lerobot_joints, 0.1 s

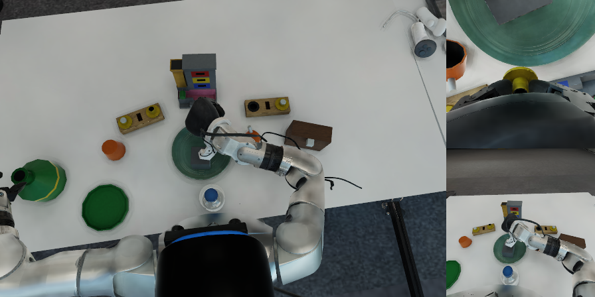R joints -48 -30 63 -9 -69 12 37, 335 -9 83, 29 -26 -92, 49 87 -9, 16, tips -22 69 120, -22 100 121, -53 48 55. L joints -40 99 -76 30 -62 29 9, 215 496 117, 44 -24 -87, 46 89 -1, 58, tips 29 47 122, 32 121 119, 58 47 55. Camera 61 -17 725, 29 -3 -96, -10 -100 0
{"right_j1.pos": -47.5, "right_j2.pos": -29.9, "right_j3.pos": 62.5, "right_j4.pos": -9.2, "right_j5.pos": -69.4, "right_j6.pos": 12.4, "right_j7.pos": 37.3, "right_grip.pos": 16, "right_thumb_x.pos": -21.9, "right_thumb_y.pos": 69.5, "right_thumb_z.pos": 120.5, "right_index_x.pos": -21.8, "right_index_y.pos": 100.2, "right_index_z.pos": 121.0, "right_middle_x.pos": -53.5, "right_middle_y.pos": 47.8, "right_middle_z.pos": 54.8, "left_j1.pos": -40.1, "left_j2.pos": 99.4, "left_j3.pos": -76.3, "left_j4.pos": 30.1, "left_j5.pos": -62.3, "left_j6.pos": 28.7, "left_j7.pos": 8.7, "left_grip.pos": 61, "left_thumb_x.pos": 29.3, "left_thumb_y.pos": 46.8, "left_thumb_z.pos": 122.3, "left_index_x.pos": 32.3, "left_index_y.pos": 121.1, "left_index_z.pos": 119.4, "left_middle_x.pos": 58.0, "left_middle_y.pos": 46.9, "left_middle_z.pos": 55.3}

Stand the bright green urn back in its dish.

{"right_j1.pos": -49.5, "right_j2.pos": -31.8, "right_j3.pos": 61.2, "right_j4.pos": -4.7, "right_j5.pos": -74.8, "right_j6.pos": 17.8, "right_j7.pos": 47.9, "right_grip.pos": 7, "right_thumb_x.pos": -21.9, "right_thumb_y.pos": 69.4, "right_thumb_z.pos": 120.5, "right_index_x.pos": -21.9, "right_index_y.pos": 100.4, "right_index_z.pos": 121.1, "right_middle_x.pos": -53.5, "right_middle_y.pos": 47.8, "right_middle_z.pos": 54.8, "left_j1.pos": -40.0, "left_j2.pos": 99.4, "left_j3.pos": -76.3, "left_j4.pos": 30.1, "left_j5.pos": -62.3, "left_j6.pos": 28.7, "left_j7.pos": 8.7, "left_grip.pos": 67, "left_thumb_x.pos": 29.1, "left_thumb_y.pos": 47.4, "left_thumb_z.pos": 122.3, "left_index_x.pos": 32.1, "left_index_y.pos": 120.5, "left_index_z.pos": 119.4, "left_middle_x.pos": 58.0, "left_middle_y.pos": 46.9, "left_middle_z.pos": 55.3}
